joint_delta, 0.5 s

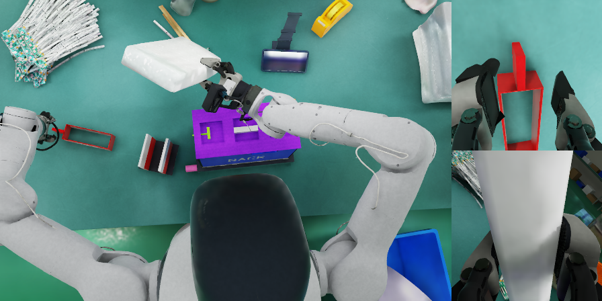R joints -148 66 132 -102 -9 26 -30, 519 63 358, 57 82 0, 67 -47 58, 44. L joints 159 34 -115 -59 -94 30 -21, 453 593 77, 22 11 -97, 95 -27 18, 44. Camera 147 17 1279, 16 -1 -99, -6 -100 0

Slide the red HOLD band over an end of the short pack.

R500500500500500500500482 L571524482542475468504493
